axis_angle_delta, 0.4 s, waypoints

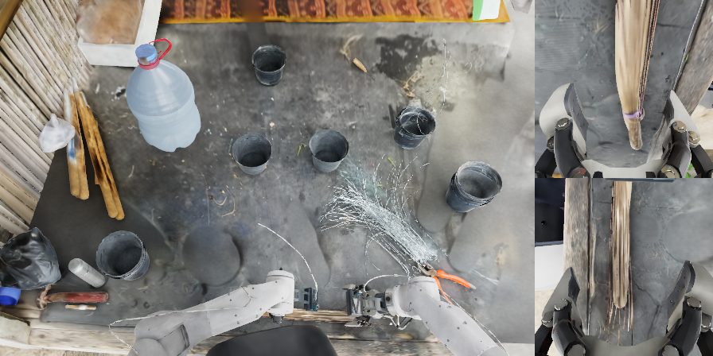R 290 -220 122, 1 74 -67, 100 -2 -1, 98. L 297 -17 54, 1 0 -100, -100 3 -1, 86. Camera 79 -3 1352, 47 2 -88, 2 -100 -1

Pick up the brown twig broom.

right position: 0.0 0.0 0.0; rotation: -0.85 0.38 0.35 0.1; gripper: 9.7
left position: -0.5 -0.1 -2.3; rotation: 0.75 -0.67 -0.04 0.1; gripper: 7.9
